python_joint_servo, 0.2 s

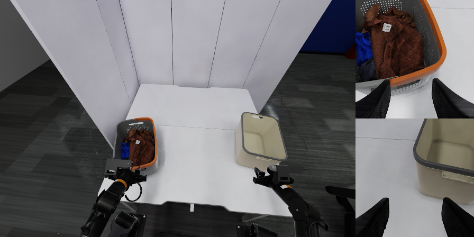R joints -15 42 -42 23 46 -30, 237 -319 299, 81 7 -58, 8 -100 -2, 56. L joints -17 35 -44 18 60 -23, 197 300 295, 75 3 -66, 2 -100 -2, 46. Camera -51 72 960, 66 5 -75, 8 -100 1
right.servo_j([-0.267, 0.732, -0.727, 0.396, 0.796, -0.525])
right.gripper.move(0.056)
left.servo_j([-0.288, 0.616, -0.775, 0.307, 1.040, -0.399])
left.gripper.move(0.046)

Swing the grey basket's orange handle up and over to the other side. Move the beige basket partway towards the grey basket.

right.servo_j([-0.303, 0.898, -0.811, 0.436, 0.705, -0.588])
right.gripper.move(0.055)
left.servo_j([-0.275, 0.746, -0.838, 0.335, 1.002, -0.464])
left.gripper.move(0.045)
